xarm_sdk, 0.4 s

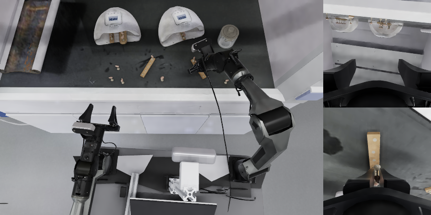R 426 -100 45, 40 25 -88, -50 86 2, 9. L 188 280 104, 99 -9 -5, 9 99 -10, 86. Camera -44 40 852, 31 2 -95, 5 -100 0
right.set_servo_cartesian([425.8, -99.5, 45.3, 178.8, 28.1, -150.4])
right.set_gripper_position(85)
left.set_servo_cartesian([187.7, 280.2, 104.1, -116.0, 83.3, -121.1])
left.set_gripper_position(850)

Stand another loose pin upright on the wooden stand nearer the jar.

right.set_servo_cartesian([429.0, -101.7, 41.7, 179.8, 27.8, -149.9])
right.set_gripper_position(32)
left.set_servo_cartesian([187.7, 280.2, 104.1, -115.8, 83.3, -121.0])
